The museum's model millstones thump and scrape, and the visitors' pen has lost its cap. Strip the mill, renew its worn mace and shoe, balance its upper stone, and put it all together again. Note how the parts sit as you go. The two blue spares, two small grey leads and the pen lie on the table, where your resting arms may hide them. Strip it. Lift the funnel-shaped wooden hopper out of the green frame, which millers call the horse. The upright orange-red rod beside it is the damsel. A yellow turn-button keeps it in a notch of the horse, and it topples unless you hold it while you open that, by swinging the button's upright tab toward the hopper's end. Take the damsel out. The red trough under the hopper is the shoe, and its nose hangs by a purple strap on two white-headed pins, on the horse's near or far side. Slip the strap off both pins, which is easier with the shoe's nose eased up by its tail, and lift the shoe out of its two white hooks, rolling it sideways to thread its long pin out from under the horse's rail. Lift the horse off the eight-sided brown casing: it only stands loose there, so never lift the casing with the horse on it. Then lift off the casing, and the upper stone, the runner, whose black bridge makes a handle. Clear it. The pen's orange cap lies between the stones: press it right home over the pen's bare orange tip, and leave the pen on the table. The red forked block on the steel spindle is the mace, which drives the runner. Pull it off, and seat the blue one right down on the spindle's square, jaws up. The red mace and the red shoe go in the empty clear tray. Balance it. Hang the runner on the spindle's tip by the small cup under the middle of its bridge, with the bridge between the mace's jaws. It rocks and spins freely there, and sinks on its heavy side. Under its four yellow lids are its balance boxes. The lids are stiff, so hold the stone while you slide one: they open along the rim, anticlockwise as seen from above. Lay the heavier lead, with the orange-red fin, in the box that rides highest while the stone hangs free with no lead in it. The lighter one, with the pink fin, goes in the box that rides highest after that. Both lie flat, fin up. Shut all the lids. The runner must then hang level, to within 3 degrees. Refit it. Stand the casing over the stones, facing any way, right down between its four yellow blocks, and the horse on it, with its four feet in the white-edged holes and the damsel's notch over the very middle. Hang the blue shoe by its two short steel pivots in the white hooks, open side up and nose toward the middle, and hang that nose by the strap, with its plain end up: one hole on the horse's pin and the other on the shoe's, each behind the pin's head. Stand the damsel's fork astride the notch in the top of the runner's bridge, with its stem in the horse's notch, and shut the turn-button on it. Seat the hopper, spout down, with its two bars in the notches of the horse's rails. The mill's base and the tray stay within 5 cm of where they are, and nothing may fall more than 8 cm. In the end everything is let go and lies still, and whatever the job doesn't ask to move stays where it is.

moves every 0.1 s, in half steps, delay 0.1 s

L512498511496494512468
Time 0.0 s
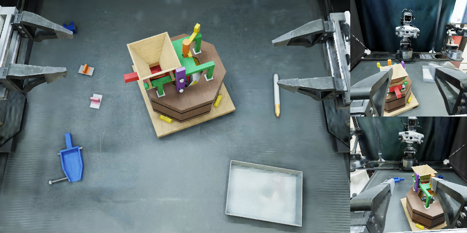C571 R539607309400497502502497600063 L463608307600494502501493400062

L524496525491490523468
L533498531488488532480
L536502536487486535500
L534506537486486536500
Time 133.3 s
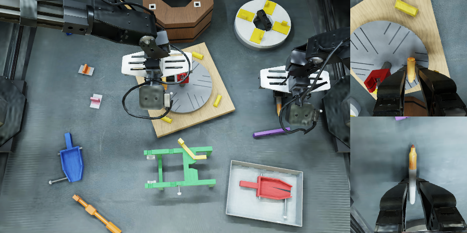C571 R565682324496600499400496506010 L490677333512599498401512501012

R499504488499500498490 L491516501499500503489
R499504488498498497490 L493514500499500503489
R501506490 L490516499
R501504490 L493514500
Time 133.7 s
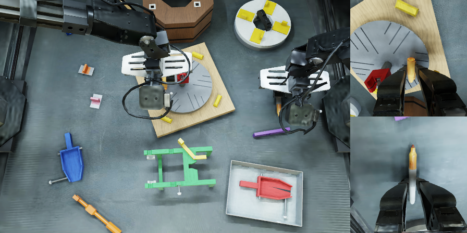C571 R565682324496600499400496506010 L490677333512599498401512501012

R492468491498500501490 L493476500499498503490
R484432494 L494440502500496500490
R462418489488504511490 L494424499507490488490
R447424485477510516490 L500420493514482474490
R438446483467518519490 L499438488516478466490
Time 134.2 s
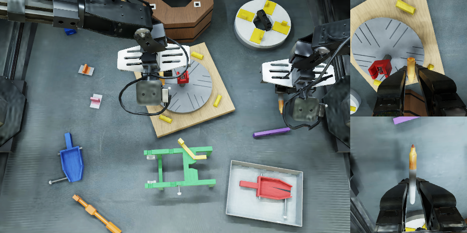C571 R563672323493600495400494507010 L489670333514599501401514497012

R433460482464520522490 L501452483514478464490
R429466480462522523490 L503462486511478462490
R429470480461522521490 L502466489508480461490
R429470480461520521490 L504468488504480459490
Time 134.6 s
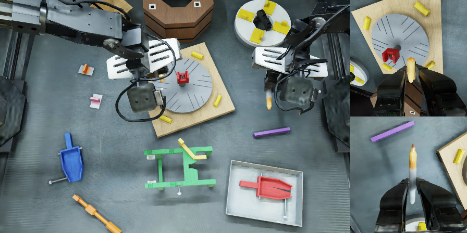C571 R553666321480595477403484520010 L489662331534593511408535484012

R427468481461520521490 L503468486499482460490
R427468481462520523490 L504466488497484459490
R427466481462522523490 L503468486494484458490
R429468480461522521490 L502466484489486459490
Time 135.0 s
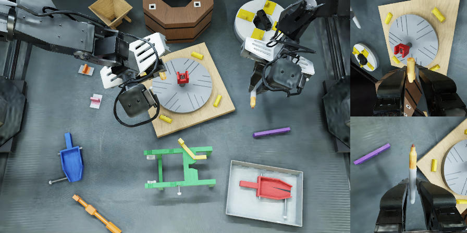C571 R543661318465585461409478535010 L491657329554583516422556473012

R427466481461520521490 L502470484487488458490
R426464482459520522490 L503470486482490459490
R428464483461520524490 L503470486479490461490
R428464483461520524490 L502468489476492463490
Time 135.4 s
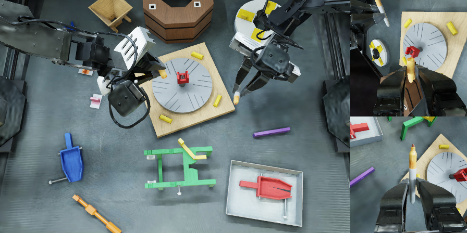C571 R532657316450570450417477551010 L492652326571569515440570461012

R427464484461522524490 L502470492474492464490
R428462483459520522490 L501472494472492466490
R428462483459520522490 L502472492468494466490
R433466479459520522490 L502472492467496469490
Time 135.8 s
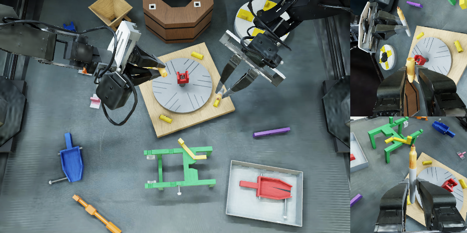C571 R522653314435551444427479565010 L494647323584554508457574448012

R436470476458520520490 L499470491466498470490
R438470472458518520490 L499472491465500473490
R438470472458518520490 L498474489463502474490
R434464477459518522490 L499474488461504478490
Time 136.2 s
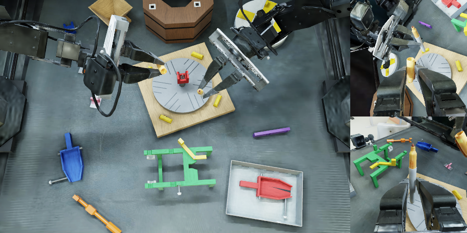C571 R512648312422530444439486578010 L495641320592539499471567432012

R431458479461518524490 L499472488461506481490
R431458479462518525490 L499476491460508483490
R431458483462518525490 L499478491458510484490
R454470485473510518490 L502478492458512487490
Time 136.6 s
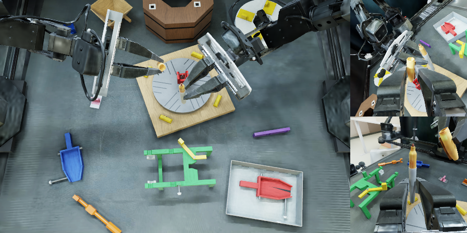C571 R501644310413508451450497587010 L496635316596525488476552418012

R475476488486504512490 L503476491459514489490
R487482492496500508490 L503476491458516492490
R490486492496498505490 L503472491458516492490
R491488489 L504472492460518493490
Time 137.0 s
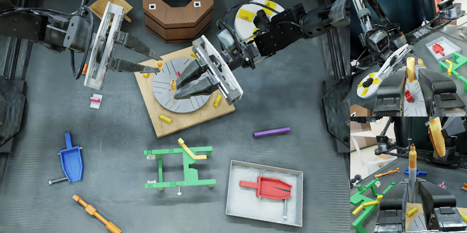C571 R498642310411501454454501589010 L495630312596514474471532410012

R492488488 L504470492461520495490
R492488488 L509472489462522497490
R492486488 L511474488461524499490
R492488488 L518482488473518499490
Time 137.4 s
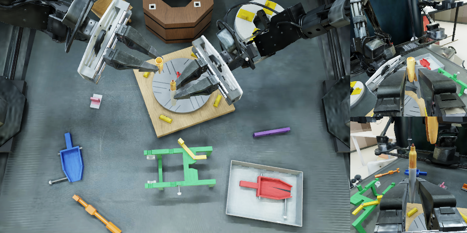C571 R498642310411500454454501589010 L495624309592504460460510409012

R491486489 L522488490486510500490
R494490492 L521494488493506500490
R496492493 L520496487496504501490
R497492492 L518496488496504501490
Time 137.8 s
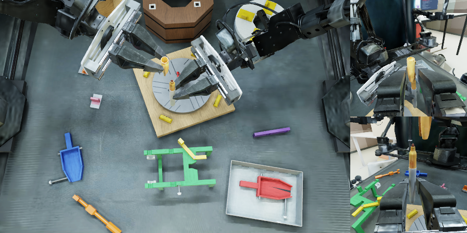C571 R498642310411500454454501589010 L498621307589501454454503411012

R497492492 L518496488494504499490
R497492492 L519496489494502499490
R496492493 L517496489
R496490493 L512498492
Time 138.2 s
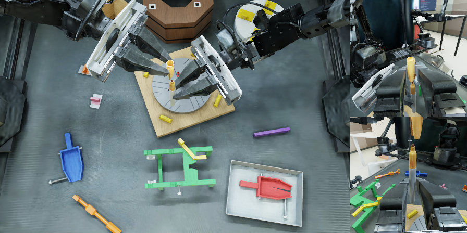C571 R498642310411499454454501589010 L500621305588500453453501412012

R496490493 L508498497
R496492493 L507498500
R496492493 L507498500
R496492493 L504498499
R496492493 L504500499
R497492492 L504500499
R496490493 L504498499
R496492493 L504498499
R497492492 L504500499
R497492492 L504500499
R496492493 L504500499
R496492493 L504500499
R496492493 L504500499
R496492493 L504500499
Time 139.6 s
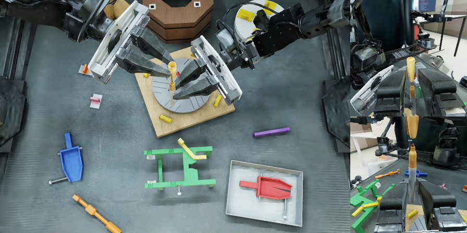C571 R498642310411499454454501589010 L501621304588500453453501412012

R497492492 L504496499
R496492493 L503498498
R496492493
R496492493
R496492493
R496492493
R496492493
R496492493
R496492493
R496490493
R496492493
R496492493 L494506499502502499490
R496492493 L489516498505502497490
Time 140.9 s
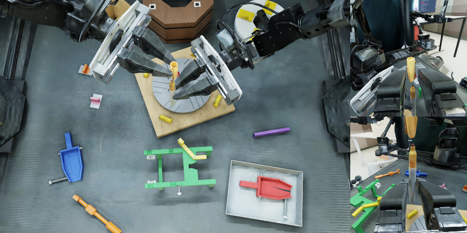C571 R497642310411499454454501589010 L501620304588499452452500412012

R496490493 L491520497507500496490
R496492493 L491528497
R496492493 L494528502
R496490493 L494528499
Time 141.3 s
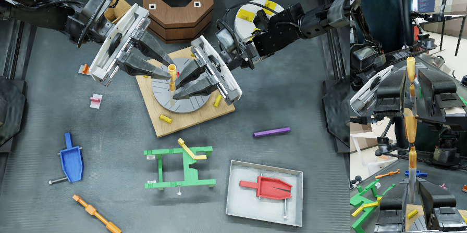C571 R497642310411500454454501589010 L501622304588498452452504412012

R496492493 L494534499
R497490492 L493536497
R496488493 L493540500
R494486494 L493536500502500506490
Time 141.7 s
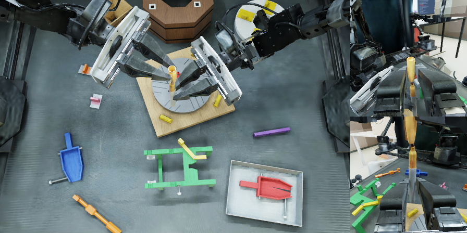C571 R498643310411500453453501589010 L501623304588495452452504412012

R496484493 L494540499502500506490
R496482493 L494542499502500506490
R494480494499500506490 L494548499503500508490
R496482493 L493542500503500508490
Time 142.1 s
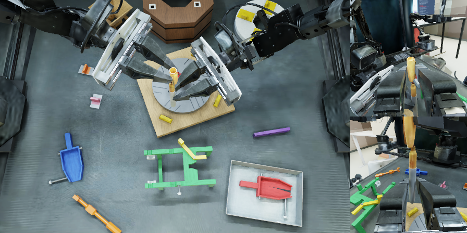C571 R498643310411501454454502589010 L501625304588494452452505412012

R496478493497498507490 L493538500503500508490
R498480489497496507490 L492526498502500506490
R498480489499496506490 L490522499502500506490
R498480489499496506490 L490522499502500506490
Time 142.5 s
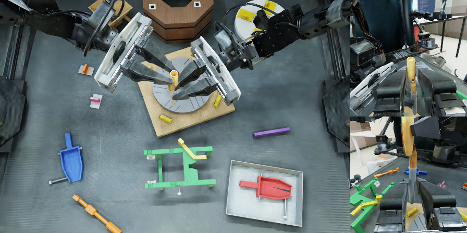C571 R497643310411501454454502589010 L502627304588495452452504412012

R497480492500498507490 L490524499502500506490
R498480489500496507490 L493522500502500506490
R499482491499498506490 L492520498
R497480492499498506490 L490522499502500506490
R497480492499498506490 L490520499
R497480492499498506490 L490524499502500506490
R498480489499496506490 L492522498502500506490
R498480489499496506490 L491522497502500506490
R499482491499498506490 L491522501502500506490
R497480492499498506490 L492522498502500506490
R497482492499498506490 L491522501502500506490
R497482492500498507490 L491522501502500506490
R497482492499498506490 L490522499502500506490
R498480489499496506490 L490522499502500506490
R498480489499496506490 L490522499502500506490
R497480492500498507490 L491522501502500506490
R497480492500498507490 L490522499502500506490
R497482492499498506490 L490522499502500506490
R498482489499496506490 L490522499502500506490
R497482492499498506490 L492522498502500506490
R497482492499498506490 L492522498502500506490
R497480492499498506490 L488514503502500503490
R497480492499498506490 L484506506502498499490
R497480492499498506490 L483500507502500496490
R499484491499496506490 L482492505501500494490
R500484493499496506490 L481490503500500493490
R501486490501496504490 L482486502500500493490
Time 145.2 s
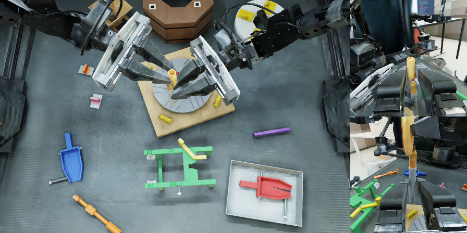C571 R497642310411500455455502589010 L501626304587492452452505412012

R502488492 L483482507500500493490
R503492491 L482484505500500493490
R503490491 L485494510498498494490
R502492492 L489506512
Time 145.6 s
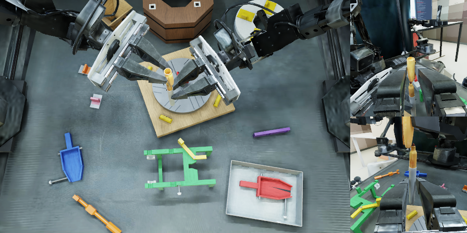C571 R497642310411499454454502589010 L499623303586488451451507413012

R502492492 L493518512
R502492492 L493528512
R502492492 L493534512
R502492492 L495536511
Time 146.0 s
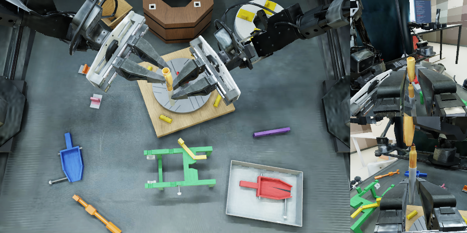C571 R497642310411500454454502589010 L499623303585485450451508413012

R501490494 L496542512502496506490
R500488493 L495544511502496506490
R500488493 L497546509503496508490
R498488494 L498550511501496509490
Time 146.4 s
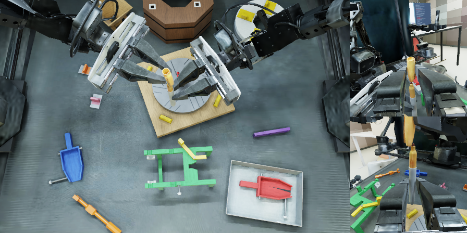C571 R497643310411500454454502589010 L499624303585482450451509413012

R498486494 L497552509502496511490
R498484494 L497550509501496512490
R498484494499498506490 L495546511502496513490
R500486493 L493534507502498511490
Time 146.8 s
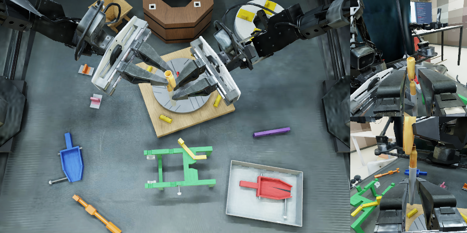C571 R497643310411501454454502589010 L500626303585482451452509413012

R500484493499498506490 L491532508503498508490
R500484493499498506490 L490532507502498511490
R500486493499498506490 L490532507502498511490
R500484493499498506490 L493532507502498511490
R500484493499498506490 L493532507502498511490
R500486493 L493534507502498511490
R500486493499498506490 L491520508504498509490
R500486493 L492508513507496510490
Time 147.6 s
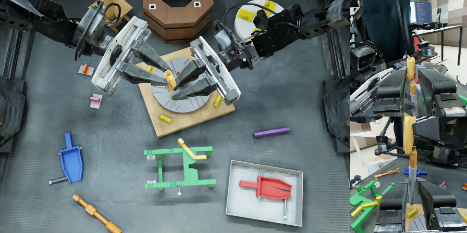C571 R497643310411501454454502589010 L500626303585482451452509413012

R499486491 L491504511508498512490
R501486490499496506490 L489500509507498510490
R501488490501496504490 L488496508506498508490
R502490489501496504490 L488492508506498508490
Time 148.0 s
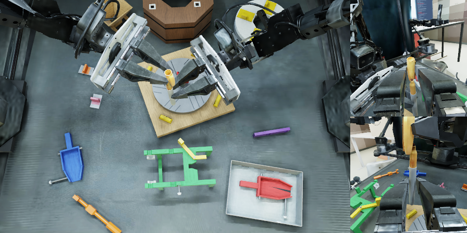C571 R497642310411500455455502589010 L500626304586487451452509413012

R502490489501496504490 L489490509506498508490
R502492489 L489484509506498506490
R502494489 L492480513506498506490
R502496489 L494478516505496504490
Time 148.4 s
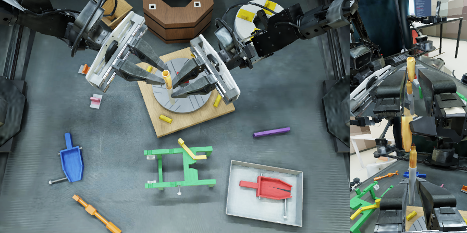C571 R497641310411498455455502589010 L498625302586492450450508414012

R502496489 L498490518507496503490
R502496492 L498502518506496501490
R502496492 L498512518504496502490
R502496492 L497522517
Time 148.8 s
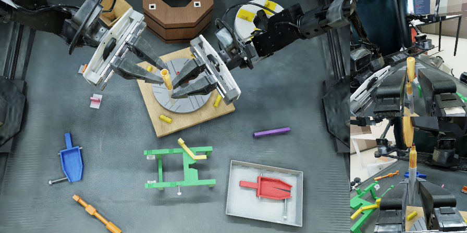C571 R497641310411498455454502589010 L498623302586495449450509414012

R502496492 L497530517
R502498492 L498534518501494502490
R501498490 L497532517501494504490
R502498489 L498532516501494504490
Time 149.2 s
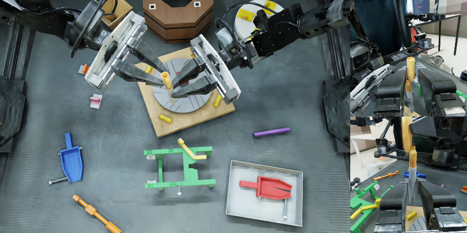C571 R497641310411498455455502589010 L498626302585494448449510414012

R501496490 L498532516501494504490
R501496490 L500536514501494504490
R501494490 L499538517502494506490
R501494490 L497536517502494506490
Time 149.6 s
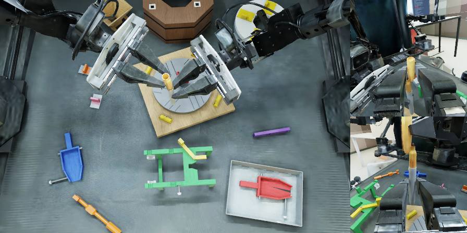C571 R497642310411499454454501589010 L499626302585492448449510414012

R499490491 L497534517503494508490
R499490491 L496532515501494509490
R499490491 L497532517501494509490
R497490492 L495532518501494509490
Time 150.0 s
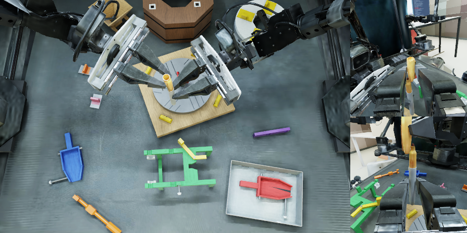C571 R497642310411500454454502589010 L499627302585491449449510414012

R499490491 L494532516501494509490
R499490491 L495532518503494508490
R497490492 L495532518501494509490
R498490489 L495532518501494509490
R499490491 L494530516501494509490
R498490489 L494530516501494509490
R498490489 L497512514502496506490
R499490491 L498494511502498503490
R499488491 L498484508501498502490
R499490491 L498470508502498499490
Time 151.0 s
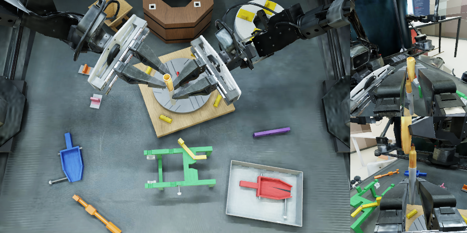C571 R497642310411499454454502589010 L499626302585492449449509414012

R497492492 L497464517
R499494491 L494460528
R498494494 L495470525542494472490
R498496494 L496482519579490450490
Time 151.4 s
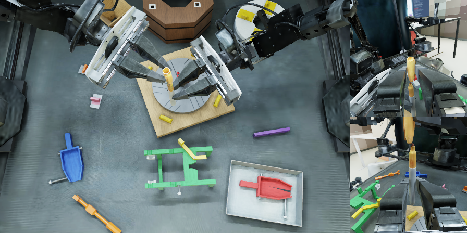C571 R497642309411498454454502589010 L499622303585492448450513415012

R498494497 L496494508600490438490
R499494498 L494496506602490437490
R499496498 L493502500603492438490
R499494498 L494504499602492440490
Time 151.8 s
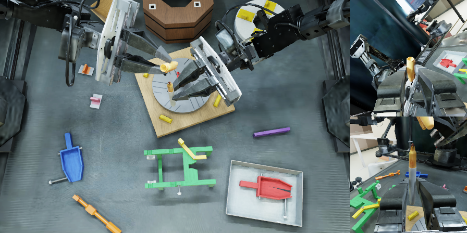C571 R497641309411498454454502589010 L501621308585490448473576441012

R498496497 L494506499602492440490
R498494497 L494510499601492442490
R499494498 L494512499601490442490
L494514499599490443490
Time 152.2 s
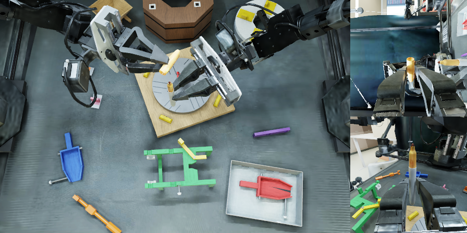C571 R497641309411498454454502589010 L502618311584490446514599503012

R499496498 L496512501598492442490
R498496497 L496512501598492442490
R497496499 L497510502600492441490
R499496496 L497508502602492440490
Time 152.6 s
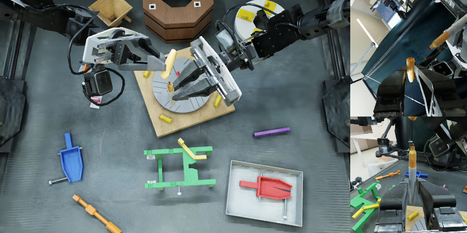C571 R497641309411498454454502589010 L502616311583492445546564561012

R499496496 L497504507602490440490
R497496499 L498502508602490437490
R499496498 L499502510564492462490
R499496498 L499502510526496485490
